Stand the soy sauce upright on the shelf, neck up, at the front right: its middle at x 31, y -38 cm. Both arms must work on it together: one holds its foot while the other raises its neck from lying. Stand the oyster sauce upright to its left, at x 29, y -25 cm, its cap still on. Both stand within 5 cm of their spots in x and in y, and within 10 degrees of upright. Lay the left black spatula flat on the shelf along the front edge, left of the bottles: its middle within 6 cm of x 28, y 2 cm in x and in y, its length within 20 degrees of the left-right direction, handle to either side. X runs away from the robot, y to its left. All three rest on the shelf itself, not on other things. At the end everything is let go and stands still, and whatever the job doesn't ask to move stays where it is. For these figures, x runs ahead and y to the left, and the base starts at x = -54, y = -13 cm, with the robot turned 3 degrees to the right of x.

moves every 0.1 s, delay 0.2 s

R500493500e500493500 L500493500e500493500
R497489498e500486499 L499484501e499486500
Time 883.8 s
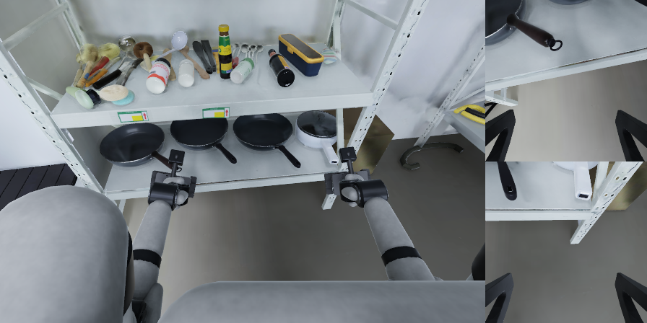C546 R583659384512567573598481501089e573604267 L442658382485566573597523499089e454604266

R497483498e500481499 L499478501e499480500
R499480498e499479499 L499477500e499478499
R499480499e499478499 L499477500e499478499
R498480499e500478500 L499477500e499478499
R497480499e500478499 L499477500e499478499
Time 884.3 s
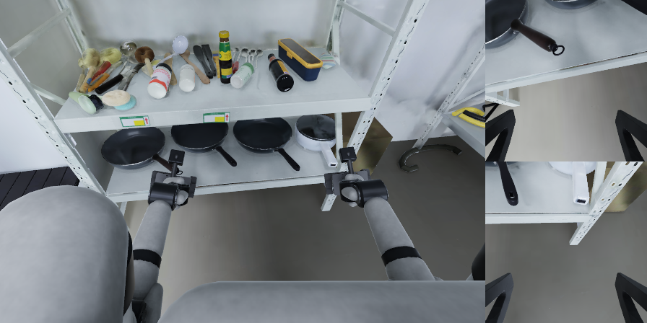C546 R583658383512567573598481501089e574603266 L442658380485566573597523500089e454603264

R498480498e499478499 L500478499e500478499
R499480498e499478499 L500478500e500478500
R498480499e500478499 L500477500e500478500
R498479499e500478500 L499477500e500478500
R498480498e500478499 L499478500e500478500
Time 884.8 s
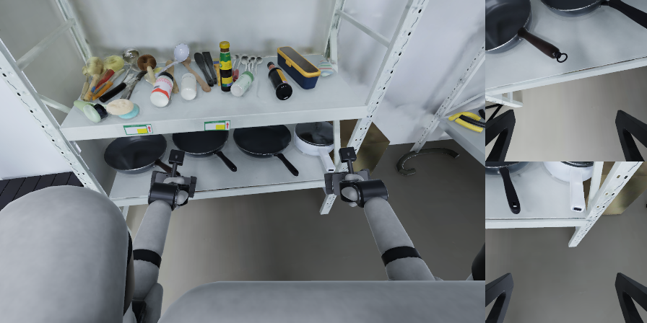C546 R583660380513567573598481500089e572605263 L442660379486566573597523499089e453605262

R498480499e500478499 L500477500e500477500
R498487499e499485500 L500484500e500485500
R498494498e499492499 L499492500e500492500
R498499498e500497499 L499496500e500497500
R498500499e500499499 Le499498500
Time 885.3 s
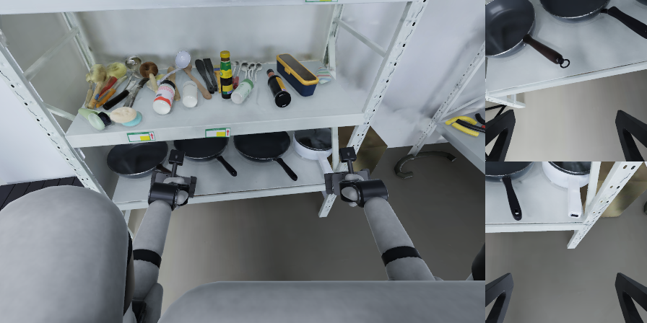C546 R585659383513567573598481500089e575604266 L444659381485566573597523499089e456604265

R498501499e500499500 Le499498500
R498501499 L500498501
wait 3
R490492492502499501500 L511490501500499497500
R480485485505497502500 L522480502500498493500
R467480475507496504500 L536468505500497489491
R462480467508495505500 L544464505499496487491
R459477464509495505500 L549462505499496486490
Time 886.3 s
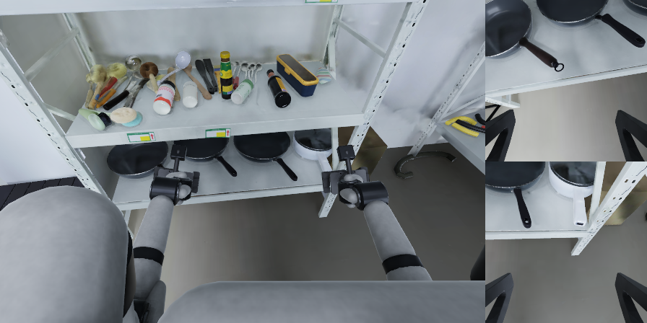C546 R578657380509562578599483502089e572610260 L448657383488567573599517500087e456608266

R459476464509495505500e487507453 L551460506500497486494e542502510
R459474466510495505500e485504455 L550459507500497486491e548500512
R458474466510494505500 L551460506500496484494
R457474466509494505500 L549461505499496485491
R461473467510495504500 L550459505499496485494
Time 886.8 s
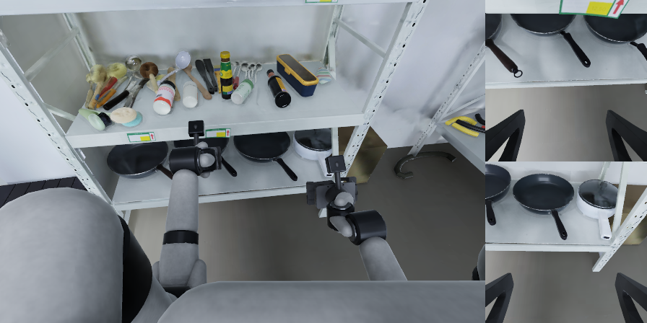C546 R560646366499550587599490508089e569614240 L469639385499569572600496506071e471610270

R461472467510495504500 L550457506500496485491e554482515
R461473466510495504500e494491466 L550456507501496485493e556477514
R463473468510495504500e495491470 L549460506500497485490
R464476470508495504500 L544464504499497486494
R475481478506497502500 L530474503499497490500
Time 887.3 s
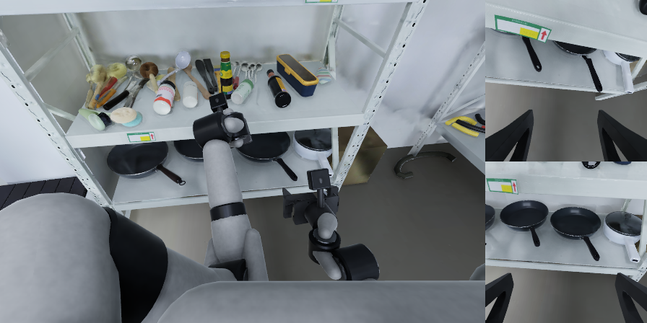C546 R535630348483530594598497518089e566612221 L496617389513568572594468513055e497602278

R484486486505498502500 L522483501498498493500e526480504
R494492494 L511495498498499497500e516488501
R499496497 L507499499
R501497499 L503500499
R501497500
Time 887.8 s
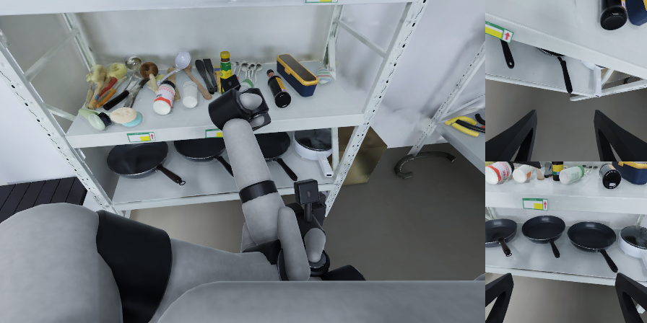C546 R525624340477521595597500523089e566609214 L507606390518566573589457517050e510593281

R501497500
R501497500
R500497500
R500497500
R500497500
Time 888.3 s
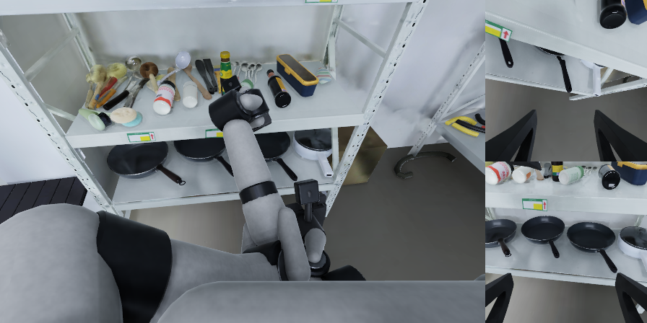C546 R525623340478521595597499523089e567609214 L507607390519566572588457517050e510594281

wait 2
B505499499
B510498499
B515498499
B518497499
B519497499
B519497499
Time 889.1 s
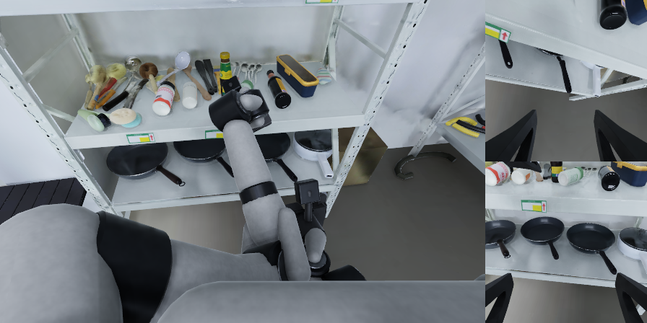C546 R526620338478521595597499523089e567606212 L508604388519566572589457517050e511590278

B519496499
B519496499
B519496499
B519496499
B519497499
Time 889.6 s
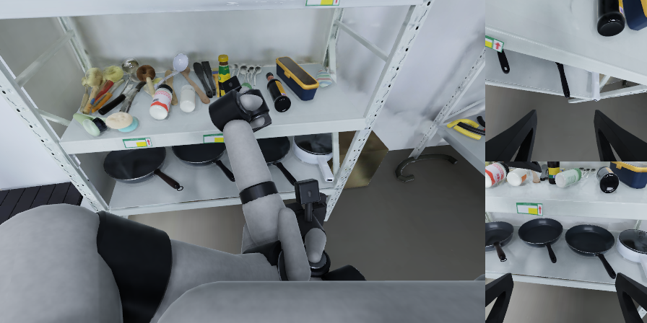C546 R526620339477521595597499524089e569606213 L507604388518566573588457518050e511590279

B518497499
B518497499
B518496499
B519496499
B519496499
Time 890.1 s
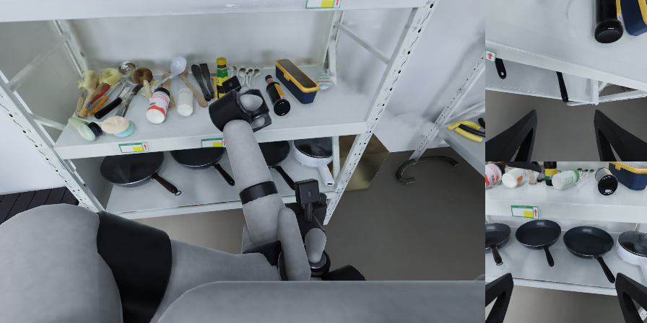C546 R526616342477521595597499524089e569602217 L508600392518566573588457518050e512586283

B519497499
B519497499
B519497499
B519496499
B519496499
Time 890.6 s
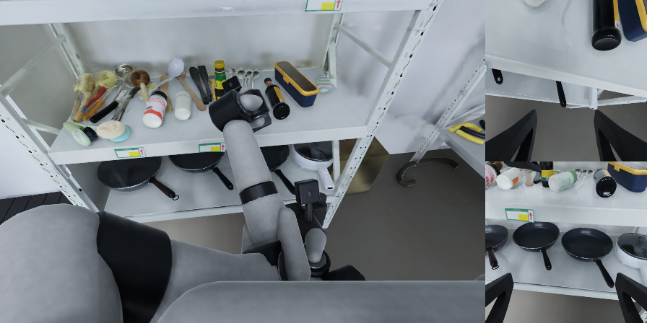C545 R524618345480521596598499521089e563604218 L507602395520566572589457515050e507588286

B519496499
B519496499
B519497499
B519497499
B519497499
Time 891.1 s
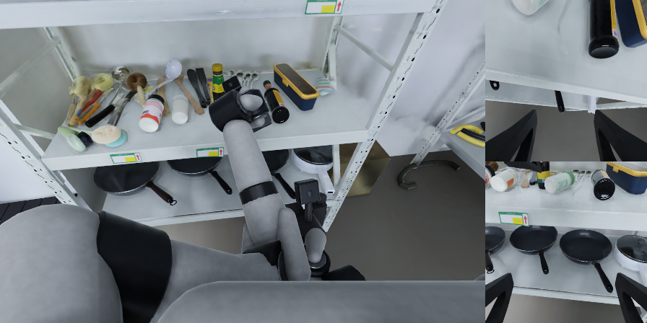C546 R527619340478521595597499523089e569605214 L509603390519566572588457517050e512589281

B519496499
B519496499
B519496499
B519496499
B519497499
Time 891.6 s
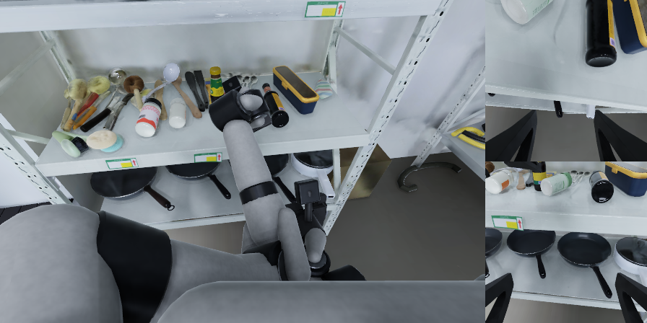C546 R528616341478521595597499523089e570602215 L511600391519566572589457516050e513586282

B519497499
B519497499
B519496499
B519496499
B519496499
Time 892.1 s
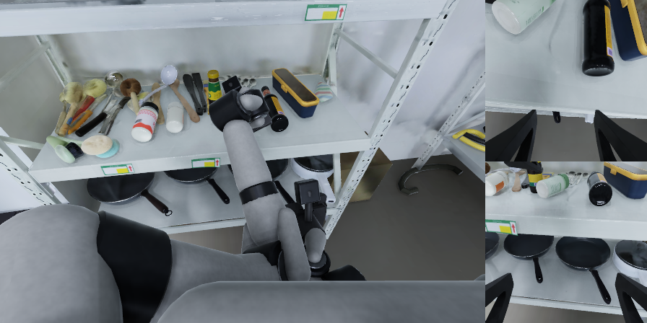C546 R522623343478521595597499523089e564609217 L504607393519566572589457517050e507593284

B519496499
B519497499
B518497499
B518497499
B518496499
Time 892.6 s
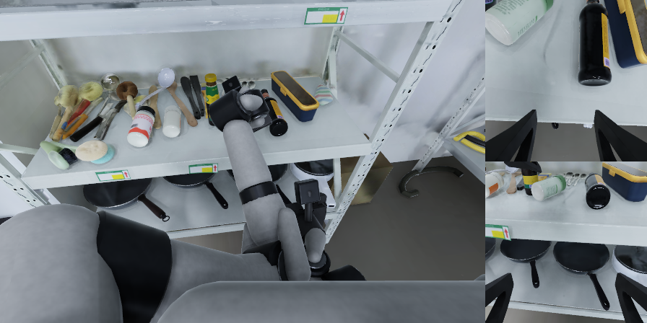C546 R526617339478521595597499523089e568603213 L509601389519566572589457516050e511588280

B519496499
B519496499
B519496499
B519497499
B519497499
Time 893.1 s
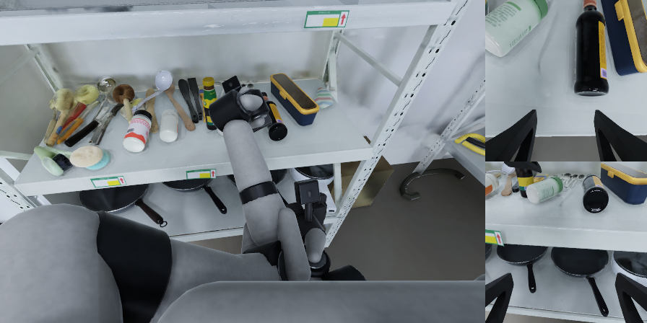C547 R524622340478521595597499523089e566608214 L506606390519566572589457517050e509592281

B519497499
B519496499
B519496499
B519496498
B519497499
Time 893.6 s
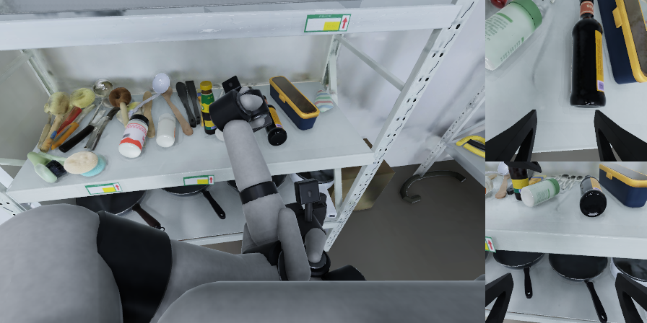C546 R526618342477521595597499524089e568604217 L507602392518566572588457517050e511589283

B519497499
B519497499
B519496499
B519496499
B519496499
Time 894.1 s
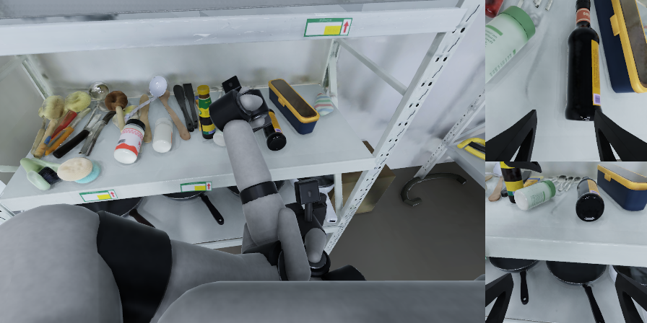C546 R525620342476521595597499524089e568606217 L506604392518566573588457518050e511590283

B519496499
B519497499
B519497499
B519497499
B519496499
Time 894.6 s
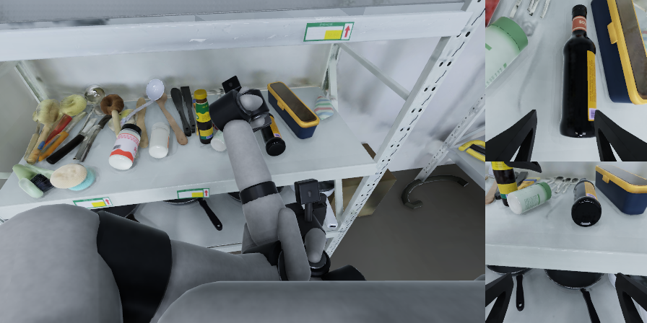C546 R524620341478521595597499523089e566607215 L506605391519566572588457517050e509591282

B519496499
B519496499
B519496499
B519497499
B519497499
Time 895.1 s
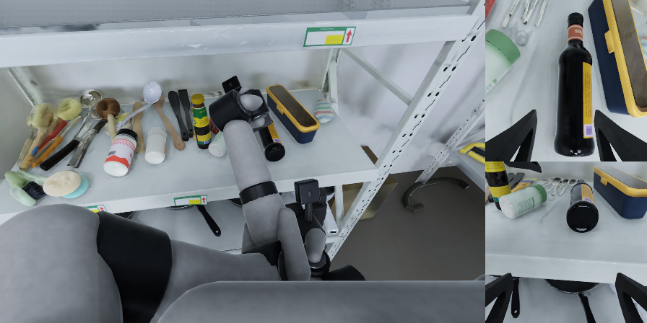C546 R526620342477521595597499523089e568606216 L508604392519566572588457517050e511590283

B514497499
B509498499
hold
hold
hold
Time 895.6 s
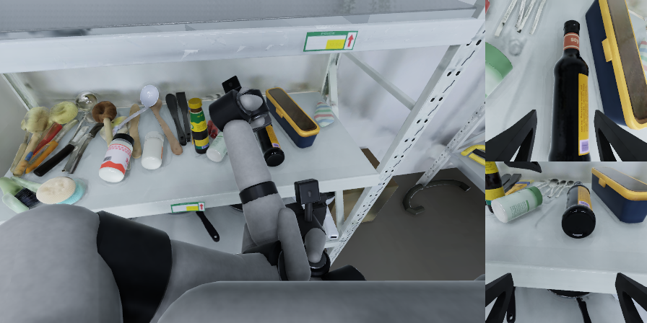C545 R526620340477521595597499524089e568606214 L508604390518566572588457517050e511590281

hold
B506501497
B510503494
B514505492
B517506491
B518507491
B518508491
B518508491
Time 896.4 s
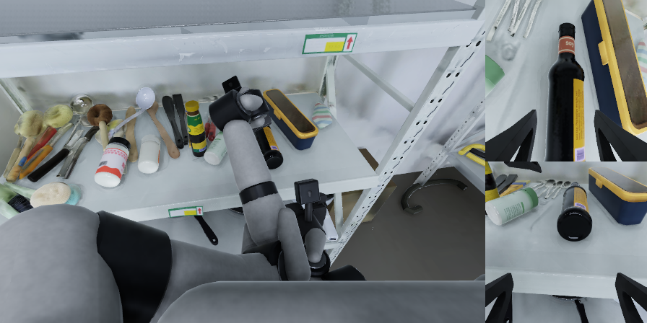C546 R526621340478521595597499523089e567607214 L508605390519566572588457517050e511592280

B518508491
B518508491
B518508491
B517508491
B517508491
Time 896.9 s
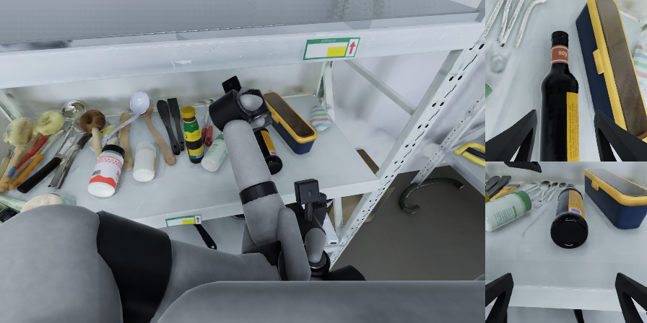C545 R524619342477521595597499524089e567605216 L506603392518566572588457517050e510589283

B517508491
B518508491
B518508491
B518508491
B518508491
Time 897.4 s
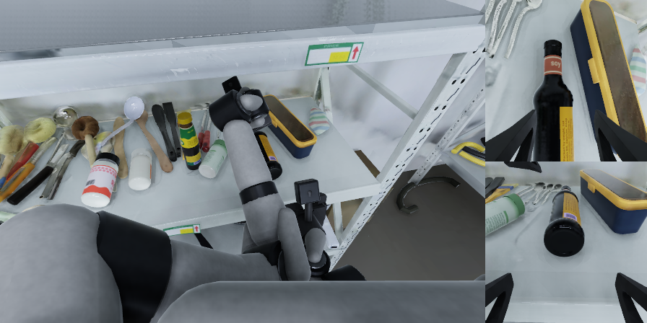C547 R526621340478521595597499522089e568607213 L509605389519566572589457516050e511591280

B513506494
B508504496
hold
hold
hold
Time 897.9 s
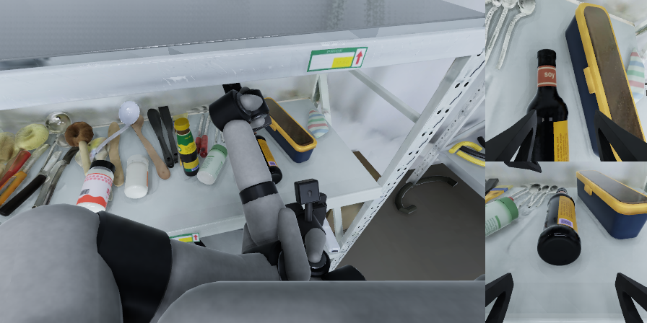C545 R526617347478521595597499522089e567604221 L509601397519566572589457516050e511588288

hold
R495503511 L498510509497500499500
R491507522500501499500 L496520517494500499500
R487508533 L492528526493500499500
R488506539 L495526533494501498500
R489506538e473509531 L497522532496501499500
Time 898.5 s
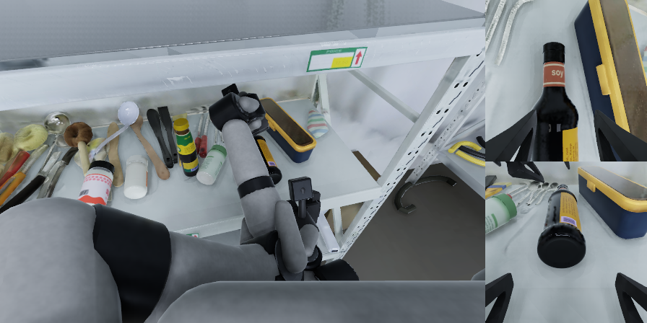C546 R522623345478521595597499523089e564608219 L506613393520572567588457520050e508588285

R491504534e475506527 L500516529498501500500
R492503529 L503510524
R495504526 L502509519
R495499520 L502506513
R496498514 L500503509e488495507
